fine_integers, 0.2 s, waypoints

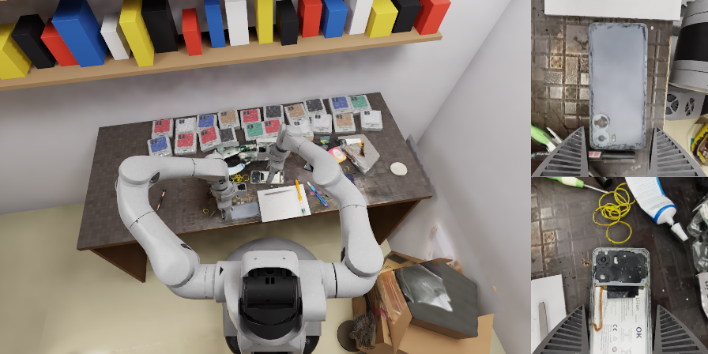R 616 7 21, 1 26 -97, 100 -4 0, 80. L 420 188 25, 0 0 -100, -98 -20 0, 79. Camera -174 -2 1274, 53 1 -85, -1 -100 -2
61562,703,2139,-21214,-20437,-2826,7979,41992,18769,2535,24307,-19851,12,7883

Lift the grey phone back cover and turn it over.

61551,697,2127,-21209,-20434,-2811,7923,42080,18878,1915,24307,-19889,24,8063
